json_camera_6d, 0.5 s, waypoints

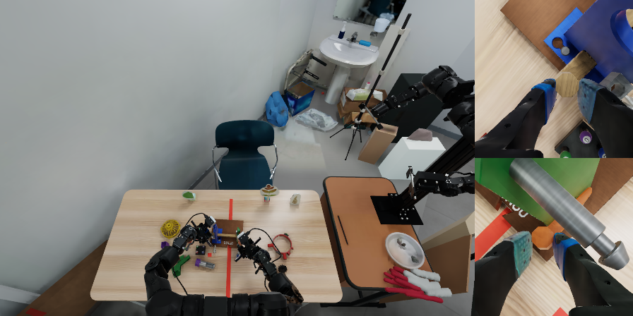R 14 444 1209, -48 1 88, 75 -52 41, 15. L -150 398 1232, 36 28 89, 66 60 -45, 18. Camera 1273, -1 -62 -78
{"right": {"position": [0.014, 0.444, 1.209], "rotation": [-0.456, -0.856, -0.245, 0.749, -0.517, 0.415], "gripper": 0.015}, "left": {"position": [-0.150, 0.398, 1.232], "rotation": [0.661, -0.749, -0.032, 0.658, 0.600, -0.454], "gripper": 0.018}}

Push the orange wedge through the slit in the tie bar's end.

{"right": {"position": [0.014, 0.444, 1.209], "rotation": [-0.456, -0.856, -0.245, 0.749, -0.517, 0.415], "gripper": 0.034}, "left": {"position": [-0.150, 0.398, 1.232], "rotation": [0.663, -0.748, -0.033, 0.655, 0.601, -0.458], "gripper": 0.000}}
